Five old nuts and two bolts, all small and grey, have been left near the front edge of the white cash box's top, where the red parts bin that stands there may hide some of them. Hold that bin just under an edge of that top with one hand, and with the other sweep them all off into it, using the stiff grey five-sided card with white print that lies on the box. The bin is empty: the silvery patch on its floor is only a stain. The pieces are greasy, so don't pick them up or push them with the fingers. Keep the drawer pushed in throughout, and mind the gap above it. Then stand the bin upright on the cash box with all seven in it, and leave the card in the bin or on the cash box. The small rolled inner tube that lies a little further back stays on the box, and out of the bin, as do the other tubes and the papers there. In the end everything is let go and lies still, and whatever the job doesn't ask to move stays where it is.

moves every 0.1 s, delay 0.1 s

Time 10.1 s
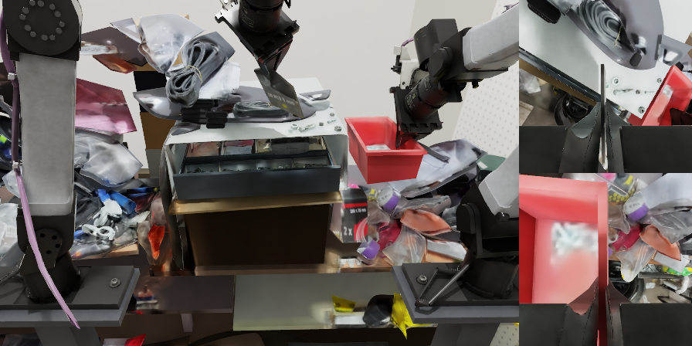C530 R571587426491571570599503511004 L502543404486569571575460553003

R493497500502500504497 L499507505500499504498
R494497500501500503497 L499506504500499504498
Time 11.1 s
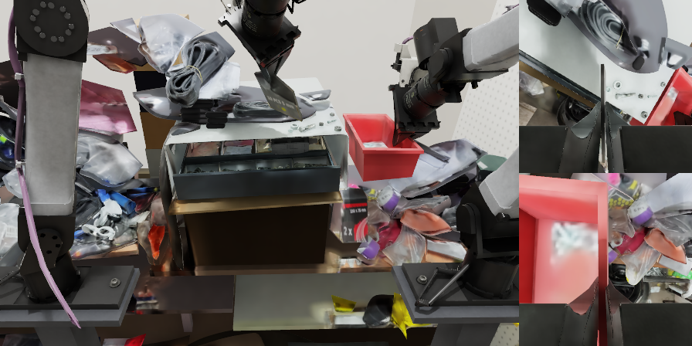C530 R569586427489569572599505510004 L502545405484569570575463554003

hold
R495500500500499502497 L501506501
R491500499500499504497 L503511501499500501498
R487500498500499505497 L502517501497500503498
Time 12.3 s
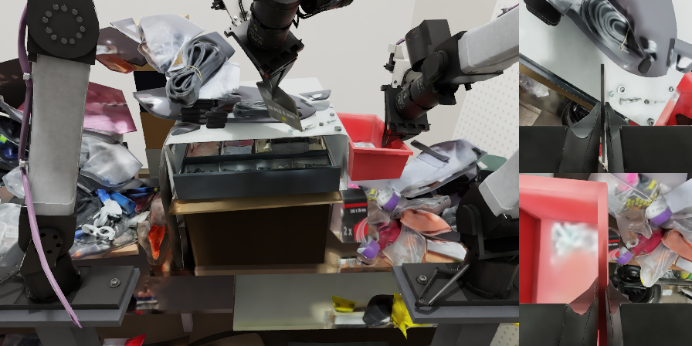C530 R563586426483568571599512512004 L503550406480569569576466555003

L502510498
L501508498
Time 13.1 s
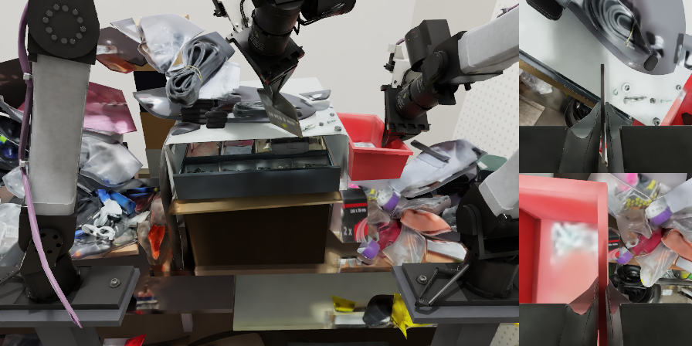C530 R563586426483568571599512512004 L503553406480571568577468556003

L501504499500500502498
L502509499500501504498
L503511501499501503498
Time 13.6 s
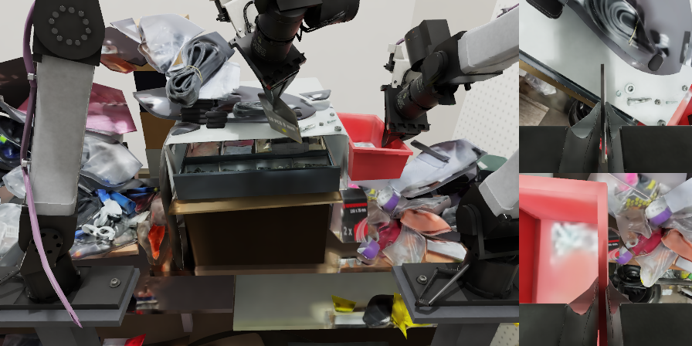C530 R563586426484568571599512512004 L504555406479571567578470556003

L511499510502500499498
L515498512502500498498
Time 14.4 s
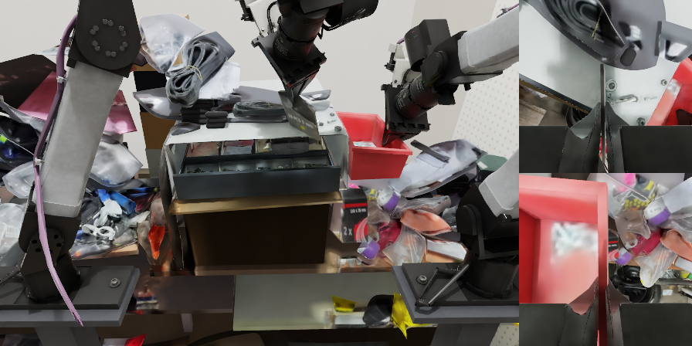C530 R564586426485568572599511510004 L514556412484570569582470549003

L531501516499520502498
L534500523500519500498
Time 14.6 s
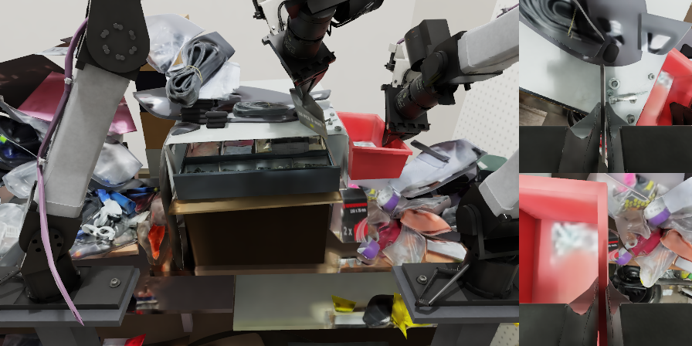C530 R564586426485568572599511510003 L519555414490570571585469542003

L535499528501517498498
L538500522501516497498
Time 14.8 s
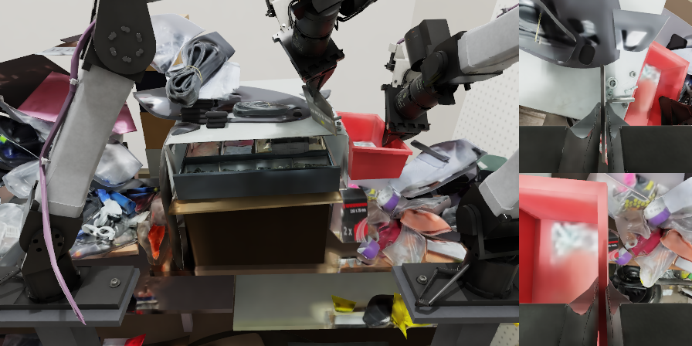C530 R564586426485568572599511510003 L524555418498569572589468533003

L539500514501516496498
L529498502500519497498
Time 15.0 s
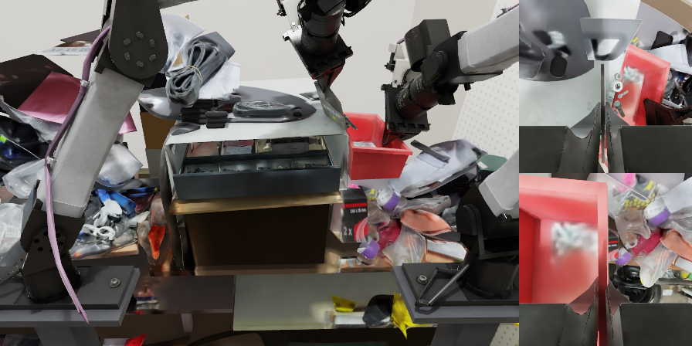C530 R564586426485568572599511510003 L530555423505568573590465527003

L520497498499519497498
L509498500500516496498
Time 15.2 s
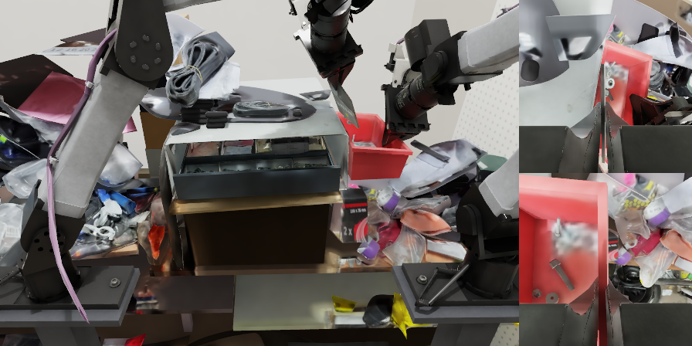C530 R564586426485568572599511511004 L536556424514567573590461519003

L503488503501512492498
L498477501502507492498
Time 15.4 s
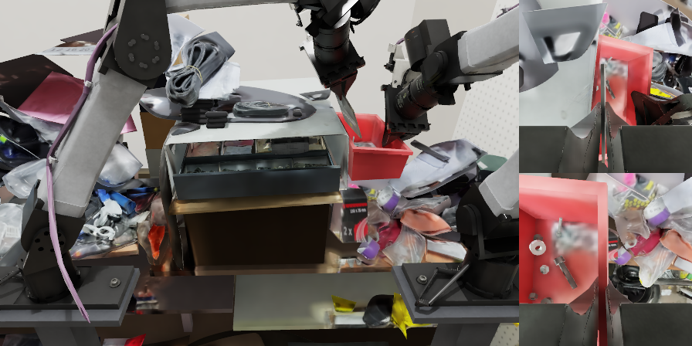C530 R564586426484568572599511511004 L538560425519568571591461512003

L496470497502504494498
L498471495502503495498
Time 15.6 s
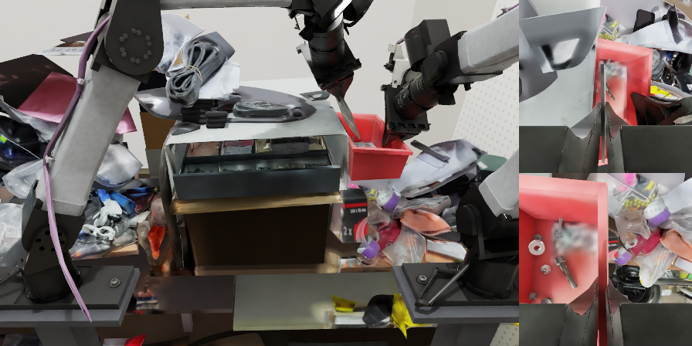C530 R564586426484568572599511511004 L538560426522567570591460510003

L500475495502502495498
L500476495502502495498
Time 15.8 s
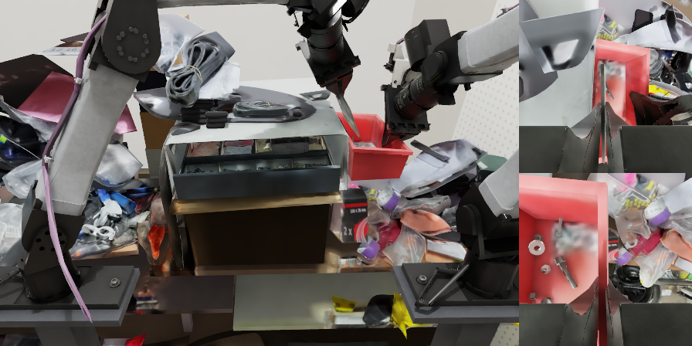C530 R564586426484568572599511511004 L538560426523567570591460509003

L500476495502501495498
L500478496502501495498
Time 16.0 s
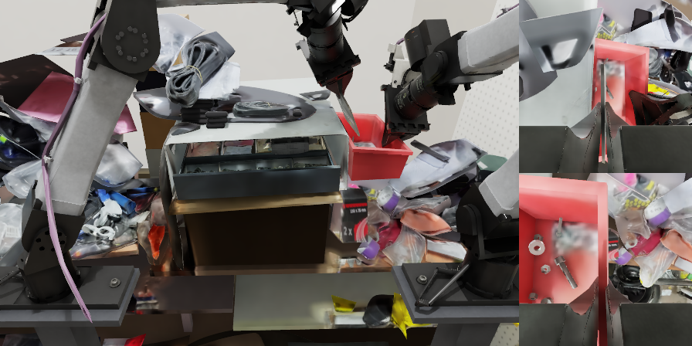C530 R564586426484568572599511511004 L538558426524567570591459508003

L500485497501501496498
L501493498
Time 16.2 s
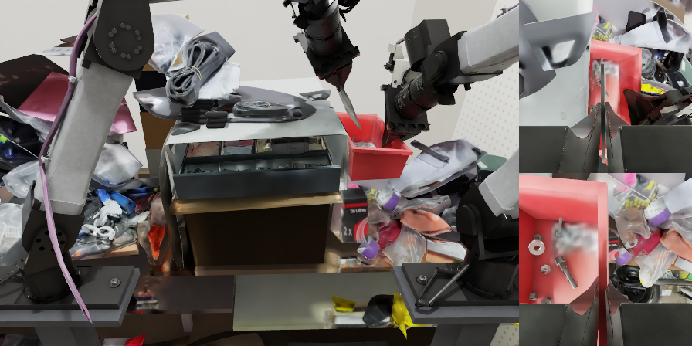C530 R564586426484568572599511511004 L537555425526566571590456508003

L502500499
L502504499
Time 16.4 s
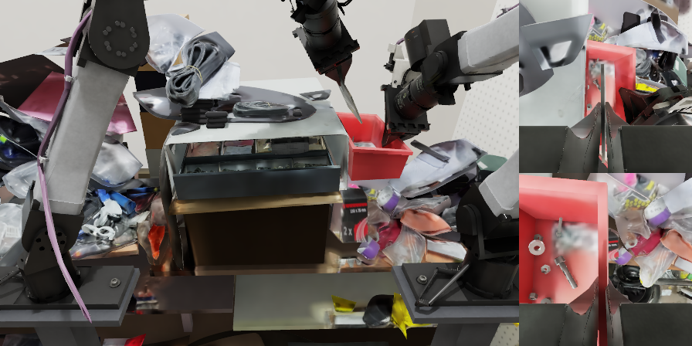C530 R564586426484568572599511511004 L537553425527565571589455507003

L501504500
L501504500
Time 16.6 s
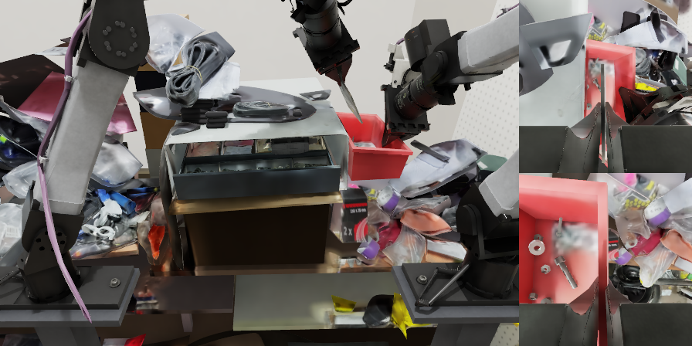C530 R564586426484568572599511511004 L537553425527565571589455507003

L501504500
L500504500
L500504501
L500504501
L500504500
L501504500
L500504500
L500503500
L500502500
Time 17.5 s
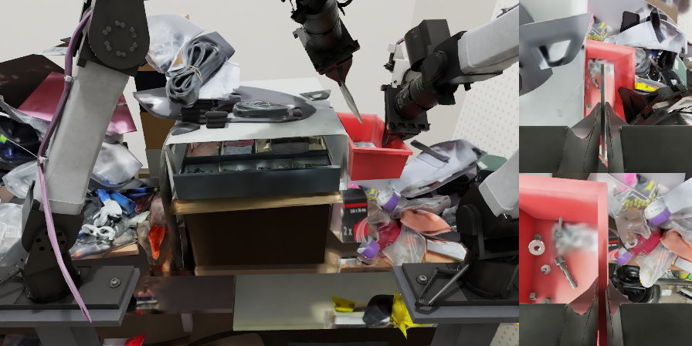C530 R564586426484568572599511511004 L537553425527565571589455507003

hold
hold
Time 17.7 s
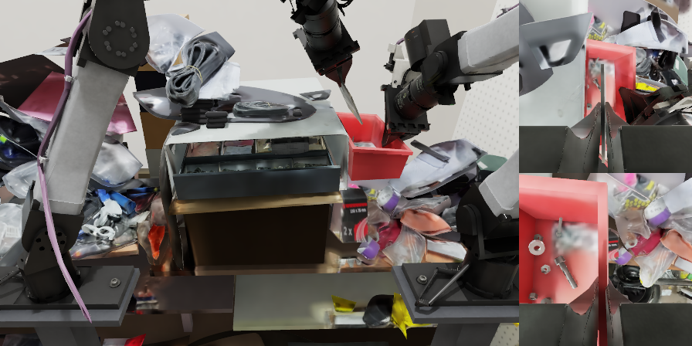C530 R564586426484568572599511511004 L537553425527565571589455507003

R508489508502498500497 L492494497505502507498
R516477516503496500497 L484487494510504513498
R520468527504497501497 L466476491518508523498
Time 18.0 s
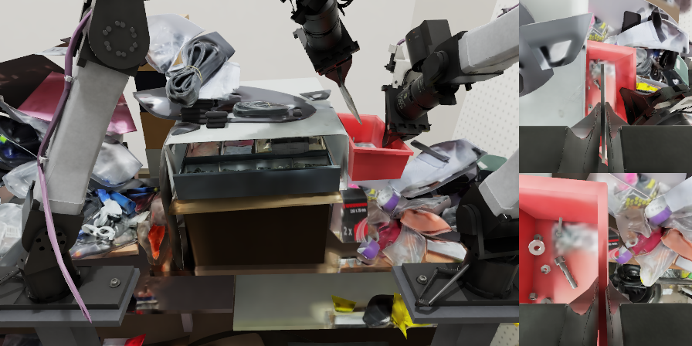C530 R565587425483569570599512511004 L537553425527565571590457506003

R518456539507499500497 L452464486523513530498
R512445554509501501497 L447455477531522538498
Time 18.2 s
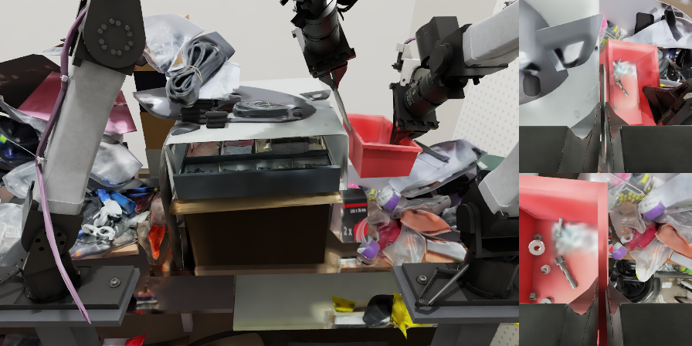C530 R569585428484571569599513510004 L533554423523563574594467499003

R509441561508502500497 L443455471538529548498
R509438569508504499497 L457472468540533552498
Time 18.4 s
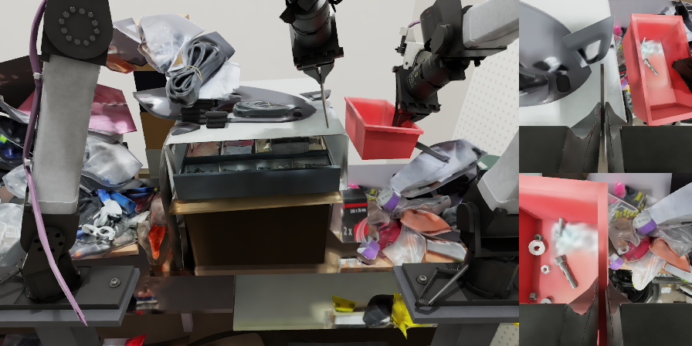C530 R570578436484569570599513509004 L526548419523555580597484483003

R510434573508506499497 L466491468540533557498
R500435575508506499497 L475511472539535558498
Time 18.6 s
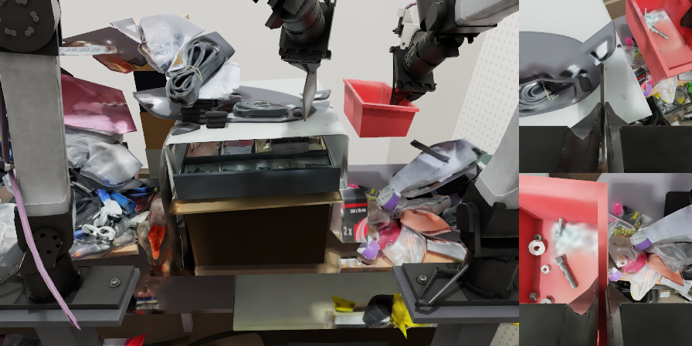C530 R571570447484569571599513509004 L522544413529542586593509464003

R491438575508506499497 L480520474538536559498
R476447570507506499497 L482523477538538558498
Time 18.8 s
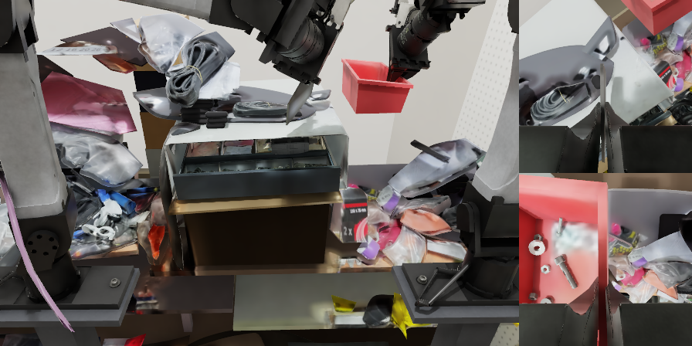C530 R571562459486568572599513507004 L520548408536533587579538453003

R461454564506504500497 L484522479539539556498
R450466551505503500497 L486528484539537553498
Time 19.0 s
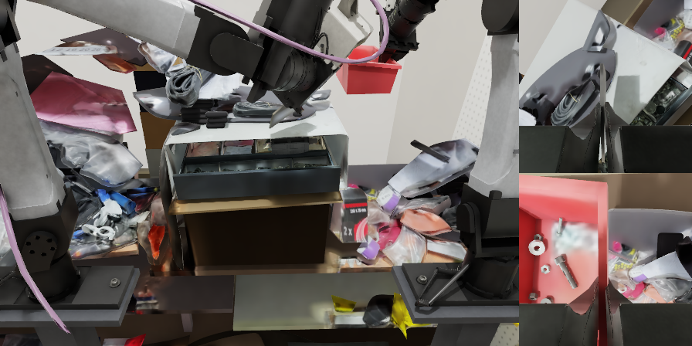C530 R566556470487568572599512506004 L517553404545527585557565449003

R448473541506504501497 L490534487539534549498
R449487523504504500497 L492537494534524540498
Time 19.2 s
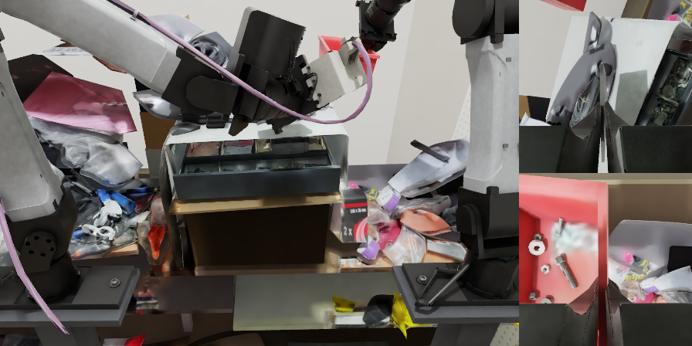C530 R556554478486568572599513507004 L514558402554522581531584456003

R451498510503504500497 L493538500529515532498
R462505501502503499497 L498530504522507520498
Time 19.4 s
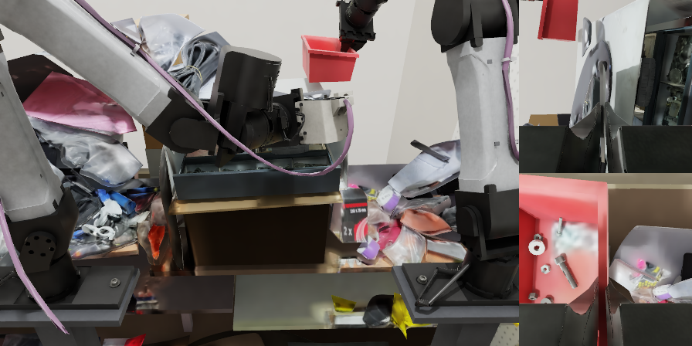C530 R547555481485569571599513508004 L513564402560517578513594470003

R472508498502503499497 L499528505516503513498
R489505501504504499497 L502517503510502506498
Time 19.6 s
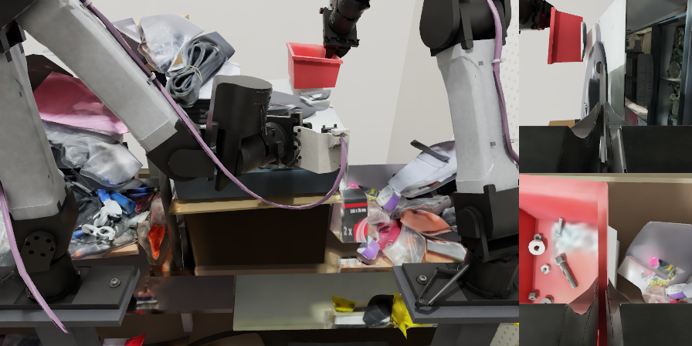C530 R538559480483570570599513510004 L512568402561512578505598481003

R502507501504505499497 L502510502506502503498
R508505502503505498497 L503504502503503500498
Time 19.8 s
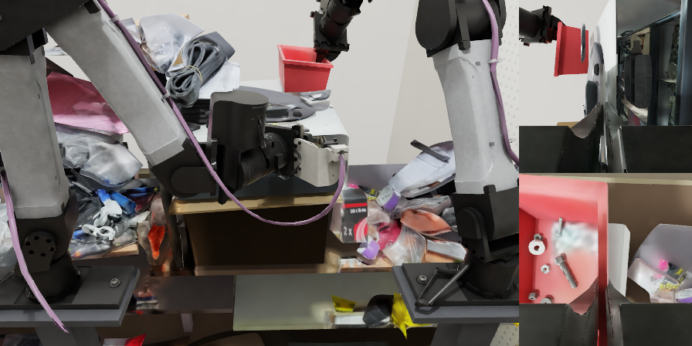C530 R534561480482569570598514512004 L513570402562509578503599486003

R508501503504505499497 L504500501502504498498
R508500503503505498497 L504500501501503499498
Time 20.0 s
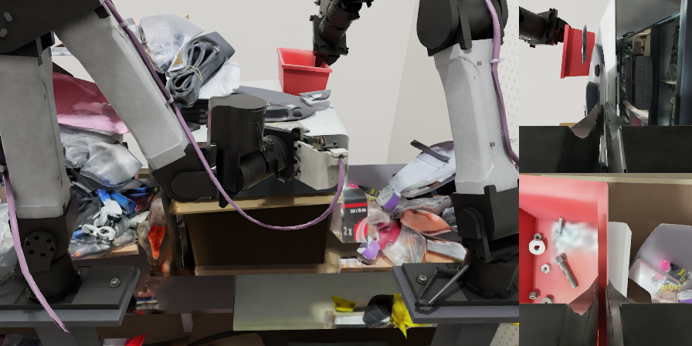C530 R534562479481569570598515512004 L513570402563507578504599488003

R509500503503505498497 L503502501
R509500503503504498497 L501504501
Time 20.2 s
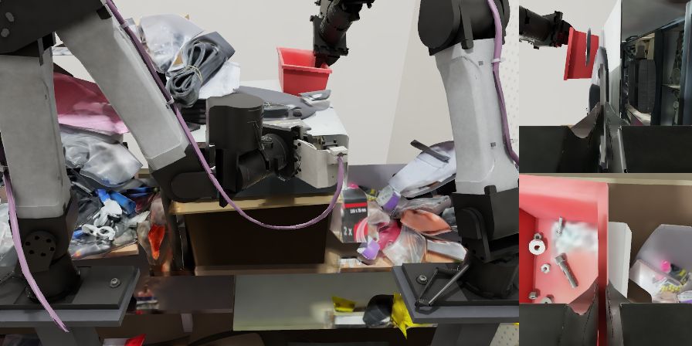C530 R534562479481568571598515512004 L514569402564505577506599489003

R509500503502504498497 L501503501
R508500503502504498497 L501503502
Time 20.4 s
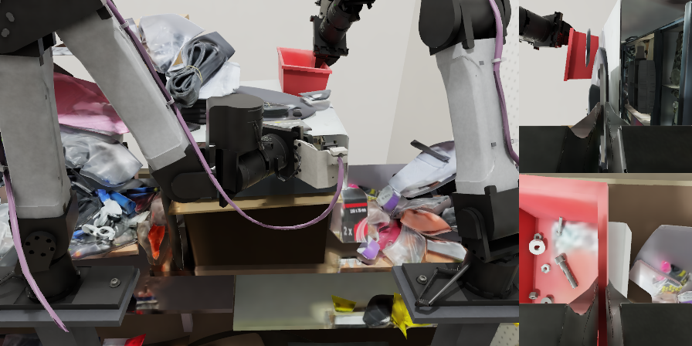C530 R534562479481568571598515512004 L514570402564505577505599489003

R508499504502504498497 L501503502
R508500504502504498497 L501503502
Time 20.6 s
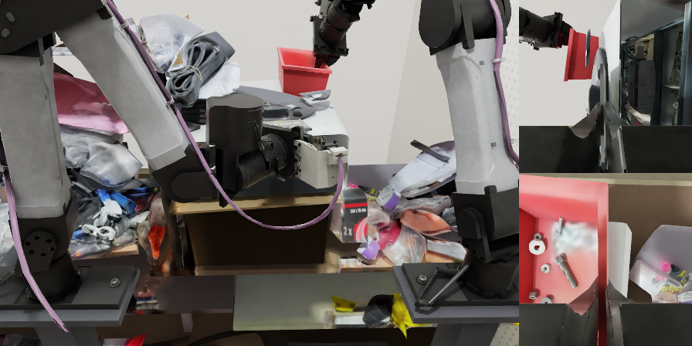C530 R534562479481568571598515512004 L514570402564505576505599489003

R508500503502504498497 L501502501
R508500503502504498497
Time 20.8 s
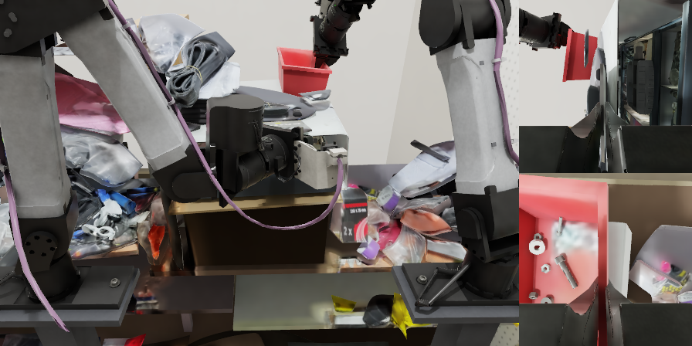C530 R534562479481568571598515512004 L514570402564506576505599489003

R508500503502504498497
R508500503502504498497
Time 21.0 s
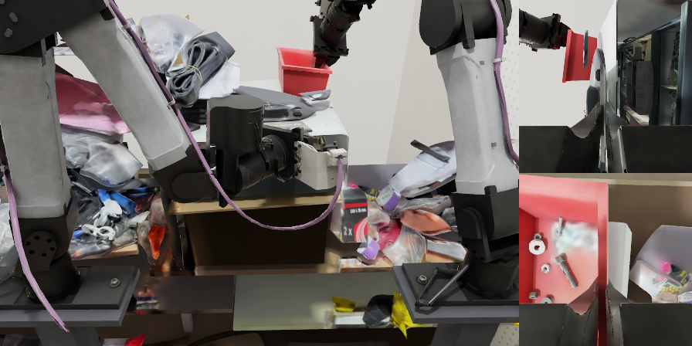C530 R534562479481567571598515512004 L514570402565506576504599488003

R508500503502504498497
R503500501501502499540 L500500500500500500540
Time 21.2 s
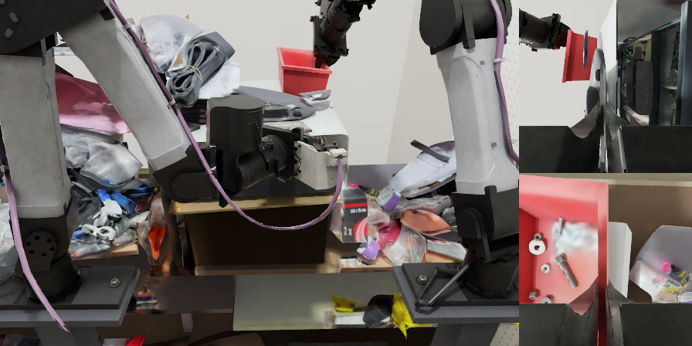C530 R534562479481567571598515512004 L514570402565506576504599488003

R498501498500500500540 L500500500500500500540
R500503496499500499535 L500500500500500500540
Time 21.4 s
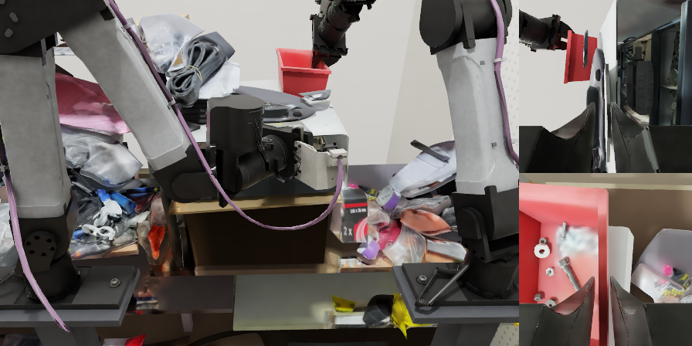C530 R533561480480566573598517511028 L514570402565506576504599489028

R502505494498500498508 L500500500500500499523
R504497493498500497500 L500500500500500499516
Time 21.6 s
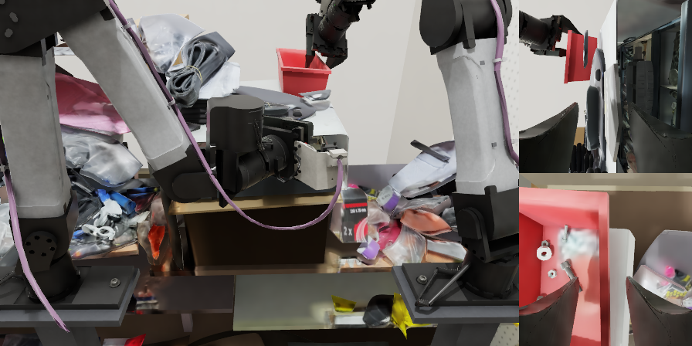C530 R533561481480565573598518511047 L514570402565506576504599489053

R505489492498500496500 L500500500500500500505
R506474490498499496500 L498502489
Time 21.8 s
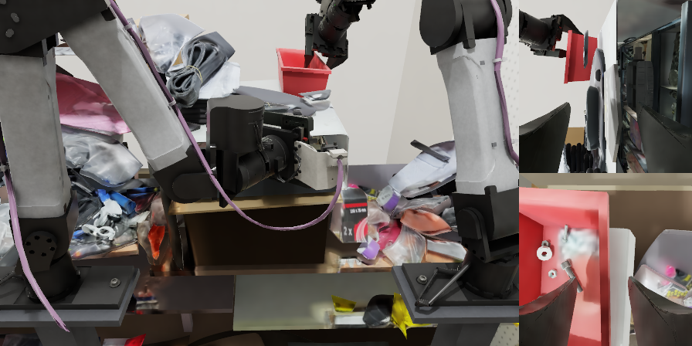C530 R533561480480566572598518510049 L514570402565506576504599489064

R506458492 L497504478
R512455489502499498500 L493503466
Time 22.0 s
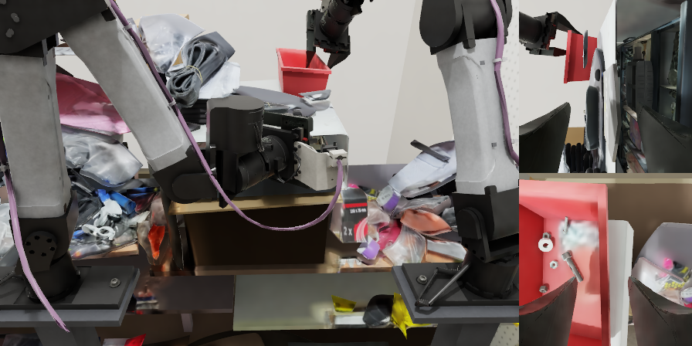C530 R534557478481568571598517510049 L514571402565506576504599489064

R517462483501499497500 L490500457
R522471478500499497500 L488496464500497498500
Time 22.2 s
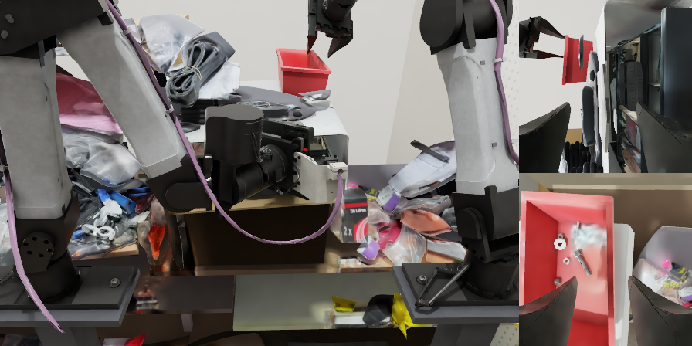C530 R534550476480567572598518511049 L514573395567508574501599489064

R527470479502500497500 L487490475499495496500
R525473482502500497500 L488490488499495495500
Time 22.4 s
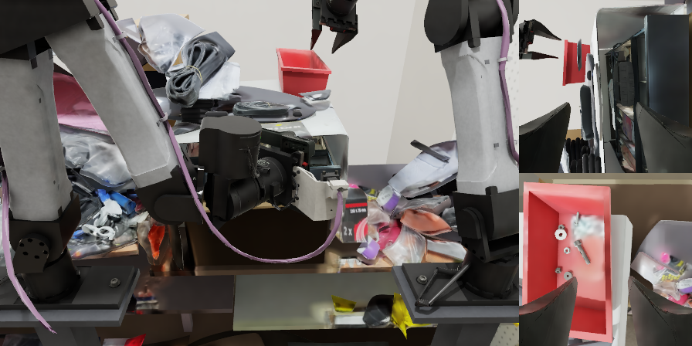C530 R536546474480567571598519510049 L514573389567508574500599489064

R520484483500499495500 L490492494499496495500
R513498489498498494500 L492494497499497496500
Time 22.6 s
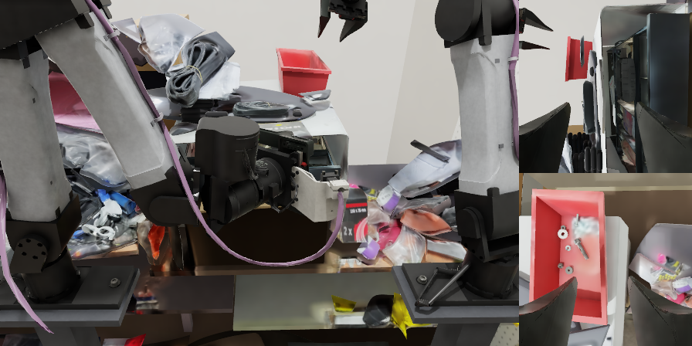C530 R539539471480565574598520509049 L512573388566507575501599489064

R509505494498498494500 L495493497499498496500
R509505495498498495500 L496493496499498496500
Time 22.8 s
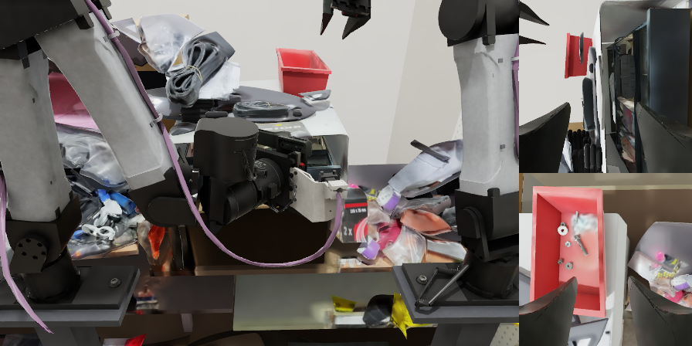C530 R540538470480565573598520510049 L512573388565507575501599490064

R509505496498498495500 L497493496499499496500
R509505496498499495500 L497494497499499497500
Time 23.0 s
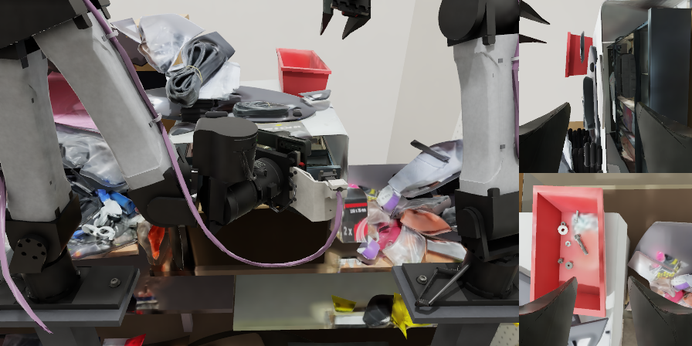C530 R540538470479565573597520510049 L511572387565507576502599489064

R509505496498499494500 L498497499
R508503497499499495500
